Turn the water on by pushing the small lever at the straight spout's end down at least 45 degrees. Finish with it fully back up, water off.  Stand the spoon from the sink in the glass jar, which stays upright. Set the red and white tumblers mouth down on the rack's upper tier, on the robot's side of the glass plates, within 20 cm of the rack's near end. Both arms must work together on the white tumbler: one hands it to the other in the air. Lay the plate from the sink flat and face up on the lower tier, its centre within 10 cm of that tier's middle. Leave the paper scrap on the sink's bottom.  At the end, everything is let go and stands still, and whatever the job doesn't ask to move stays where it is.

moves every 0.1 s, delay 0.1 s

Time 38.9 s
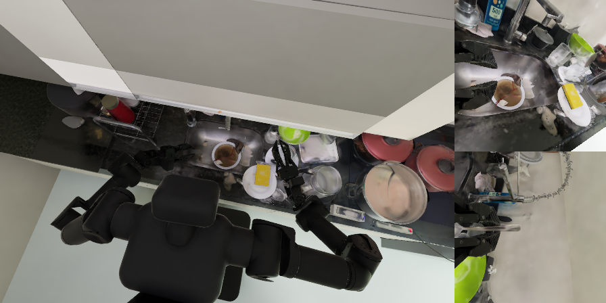C572 R556727332484491598599495516011e593685212 L457767331576557531490557419025e358715241

R548495499509520505490e486529486
R543496498508518505490
R529497499506513504490
R518497500504508503490
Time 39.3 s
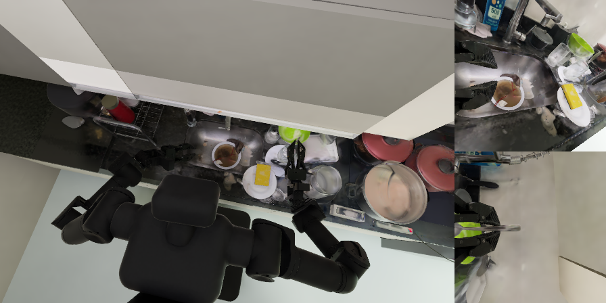C572 R574725332510480598600501490011e589693209 L457767331576557531490557419025e358716241

R508496501502503501490
R503497501
R501498501
R501498501
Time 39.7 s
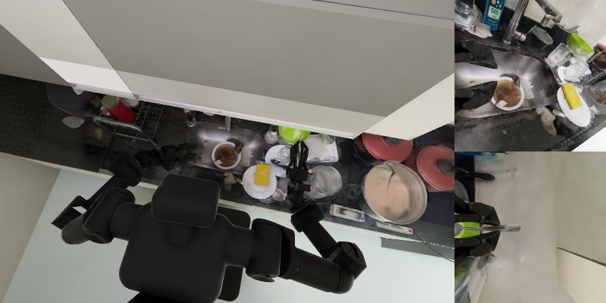C572 R576725332512479597599502488011e588695208 L457767331576557531490557419025e358716242

R500498501
R500498501
R500498501
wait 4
R499505500 L502505500500503501500
R499509500500501498490 L504509501501505503500
R497521500499501496490 L509520505503510509500
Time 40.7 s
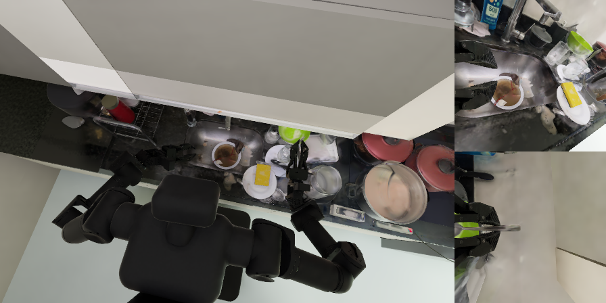C572 R575726332512478597599500487011e586698208 L458768331576558528486557419025e359717246

R496530501499501496490 L514528505504515512500
R496536501498501495490 L517531508505518513500
R496536502499501495490 L517533509506518514500
R497533502499501495490 L519532510506518514500
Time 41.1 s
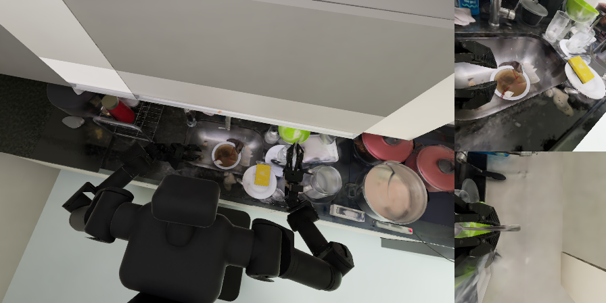C572 R574737332511479597599493487011e582705208 L463780332570570516459557428025e362720257

R496529502499502495490 L520532509505519514500
R496524503499501495490 L518532510505518513500
R496522503499501495490 L516532511505517512500
R496520502499500494490 L511534509505515510500
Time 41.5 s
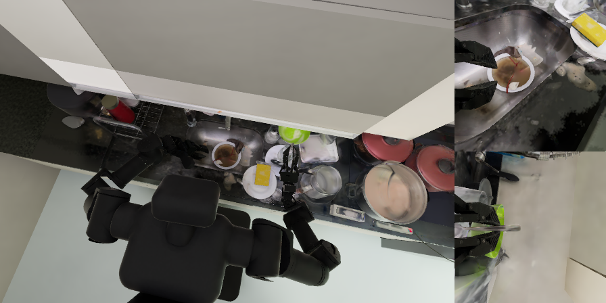C572 R572748333511479597598485486011e575714210 L469795334557582504431550447025e373724273

R497519502499500495490 L508534510505514508500
R497519502499500495490 L501536509504513506500
R495519503499500494490 L498536510503511504500
R497512502499501497536 L494533508503509503500
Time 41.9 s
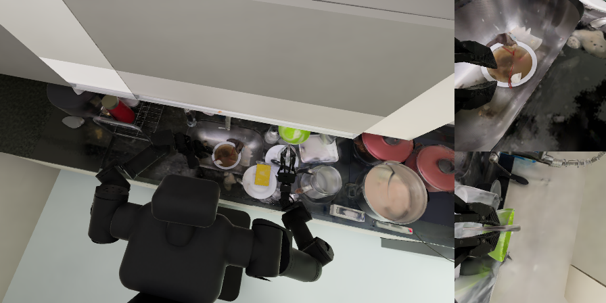C572 R571756334509480598596476486011e571718213 L472809338548588500417545466025e384724284

R500503501499501500536 L495528507502508502500
R498500496500499500530 L496519504501505502500
R497500491500499500513e498499492 L497511504501503501500
R495500482499498500500e501495484 L500506501
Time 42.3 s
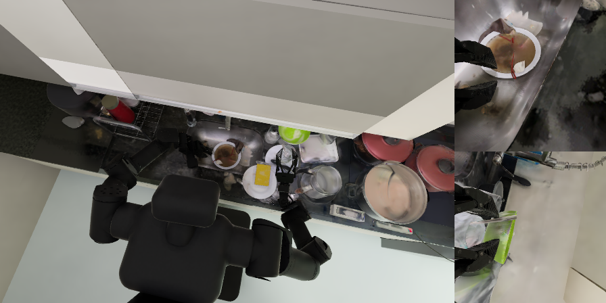C572 R570757334509480598596474486044e570719213 L470819340546589498414544476025e390723289

R492498475 L499503500
R492498472499497500500
R492498474499497500500
R495499481
